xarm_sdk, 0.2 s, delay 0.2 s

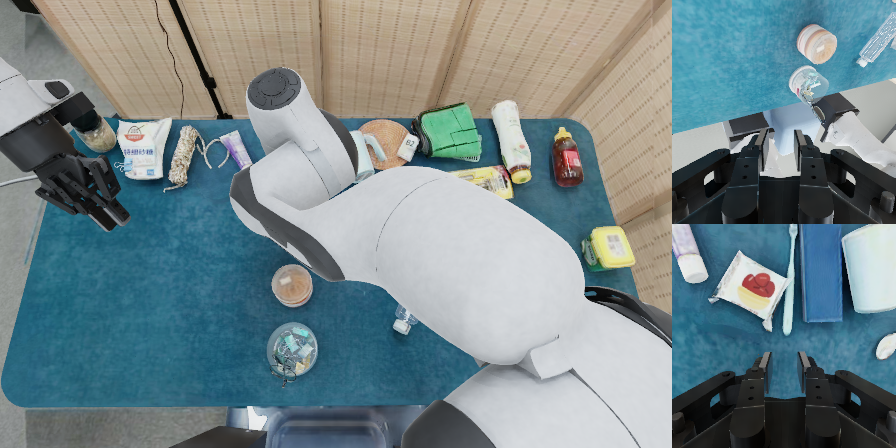R 599 106 143, 12 -2 -99, 25 -97 5, 24. L 425 361 317, -44 -48 -76, 19 -88 44, 24. Camera 236 2 844, 37 3 -93, 10 -100 0
right.set_servo_cartesian([599.1, 106.0, 142.9, 177.4, -6.5, 14.6])
right.set_gripper_position(240)
left.set_servo_cartesian([425.0, 360.9, 317.1, 149.7, 28.4, -3.3])
left.set_gripper_position(241)

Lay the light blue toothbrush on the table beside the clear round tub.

right.set_servo_cartesian([619.7, 103.4, 130.5, 179.0, -7.4, 11.9])
right.set_gripper_position(237)
left.set_gripper_position(235)
